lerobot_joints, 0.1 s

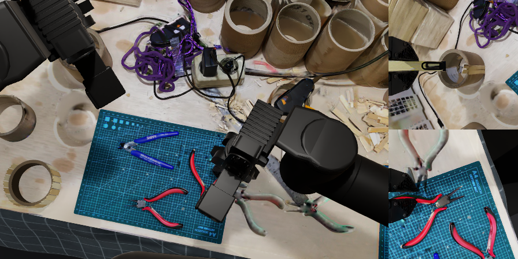R joints -40 -34 76 -111 37 3 87, 251 -18 23, -16 6 -99, 35 94 0, 11. L joints -69 67 -82 -129 -49 16 -92, 437 299 211, 37 34 -86, -69 73 -1, 17. Camera 158 24 851, 20 4 -98, 18 -98 0
{"right_j1.pos": -39.9, "right_j2.pos": -34.4, "right_j3.pos": 76.3, "right_j4.pos": -111.5, "right_j5.pos": 37.2, "right_j6.pos": 2.9, "right_j7.pos": 86.7, "right_grip.pos": 10, "left_j1.pos": -68.6, "left_j2.pos": 67.1, "left_j3.pos": -82.4, "left_j4.pos": -129.4, "left_j5.pos": -49.5, "left_j6.pos": 16.3, "left_j7.pos": -92.2, "left_grip.pos": 15}

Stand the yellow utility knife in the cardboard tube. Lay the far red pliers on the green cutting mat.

{"right_j1.pos": -39.9, "right_j2.pos": -34.2, "right_j3.pos": 76.6, "right_j4.pos": -110.9, "right_j5.pos": 37.3, "right_j6.pos": 2.8, "right_j7.pos": 86.3, "right_grip.pos": 0, "left_j1.pos": -70.2, "left_j2.pos": 67.4, "left_j3.pos": -85.4, "left_j4.pos": -129.2, "left_j5.pos": -50.1, "left_j6.pos": 17.2, "left_j7.pos": -91.0, "left_grip.pos": 0}
